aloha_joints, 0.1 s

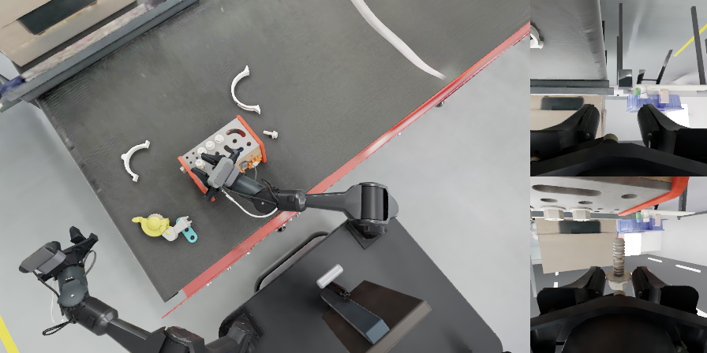R joints 46 105 -77 64 -26 -56, 451 41 236, 92 35 -17, -35 94 2, 29. L joints 32 109 -92 -52 31 61, 528 460 210, 87 1 -49, -1 100 0, 39. Camera 165 47 1021, 18 -15 -97, -64 -77 1
[0.567, 1.895, -1.610, -0.904, 0.542, 1.069, 0.45, 0.809, 1.841, -1.339, 1.117, -0.461, -0.969, 0.33]

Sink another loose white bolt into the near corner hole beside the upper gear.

[0.567, 1.895, -1.610, -0.904, 0.542, 1.069, 0.46, 0.842, 1.849, -1.333, 1.059, -0.541, -0.931, 0.00]
